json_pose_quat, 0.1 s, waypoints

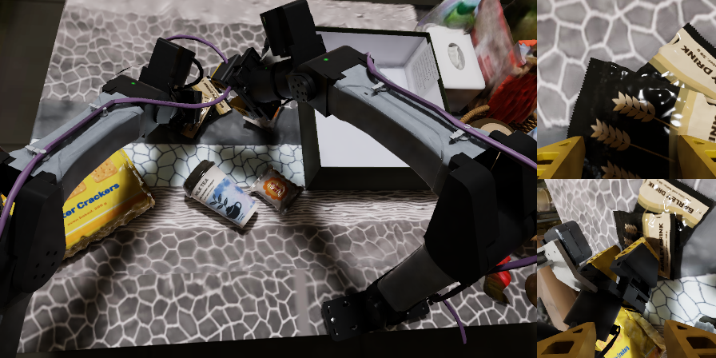R 416 -117 166, 45 53 -72, -48 -54 -69, 39. L 490 -28 46, 55 -19 -82, -34 -94 -1, 55. Camera 37 -17 730, 33 -21 -92, -25 -96 13
{"right": {"position": [0.416, -0.117, 0.166], "rotation": [0.351, -0.869, 0.325, -0.128], "gripper": 0.039}, "left": {"position": [0.490, -0.028, 0.046], "rotation": [0.047, 0.938, -0.168, 0.299], "gripper": 0.055}}

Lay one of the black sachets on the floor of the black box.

{"right": {"position": [0.415, -0.116, 0.170], "rotation": [0.354, -0.868, 0.322, -0.130], "gripper": 0.038}, "left": {"position": [0.492, -0.031, 0.002], "rotation": [0.046, 0.937, -0.162, 0.306]}}
